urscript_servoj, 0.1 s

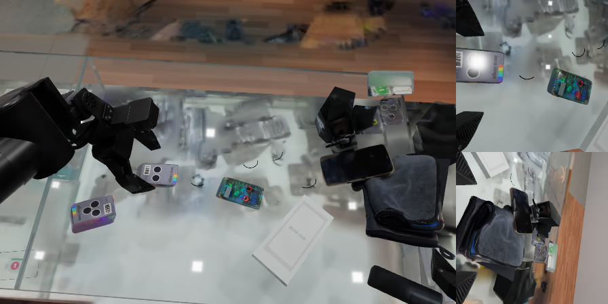R joints 22 -9 -30 -154 9 67 52, 372 -344 177, 79 18 -58, 25 -97 3, 103. L joints -66 47 -73 -77 15 21 -66, 530 211 61, 2 -43 -90, -100 -3 -1, 94. Camera 164 27 804, 49 3 -87, 7 -100 0
servoj([0.3876, -0.1493, -0.5309, -2.6861, 0.1639, 1.1779, 0.9049]) # right
rq_move(0) # right
servoj([-1.1465, 0.8217, -1.2799, -1.3359, 0.2620, 0.3698, -1.1487]) # left
rq_move(22) # left

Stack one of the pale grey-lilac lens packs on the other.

servoj([-1.1792, 0.7775, -1.3020, -1.2237, 0.2270, 0.2985, -1.1963]) # left
rq_move(24) # left
